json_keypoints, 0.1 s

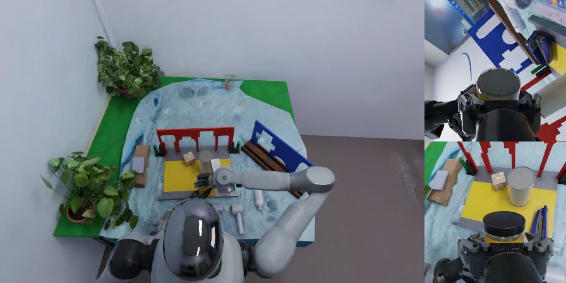R 394 -1 209, 32 28 -90, 33 -93 -17, 101. L 378 -21 204, 68 -72 16, 53 33 -78, 84. Camera -132 -40 1397, 55 1 -84, 2 -100 1
{"right": {"points": [355.6, -34.6, 317.7, 373.9, 55.4, 219.6, 414.1, -56.6, 198.7]}, "left": {"points": [296.5, 65.0, 185.2, 405.6, -3.8, 163.7, 350.4, -38.4, 244.4]}}

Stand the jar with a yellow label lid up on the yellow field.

{"right": {"points": [356.5, -34.1, 315.3, 380.3, 37.6, 213.7, 407.3, -37.7, 199.3]}, "left": {"points": [296.5, 64.8, 185.3, 394.7, -10.8, 179.7, 361.3, -31.7, 228.7]}}
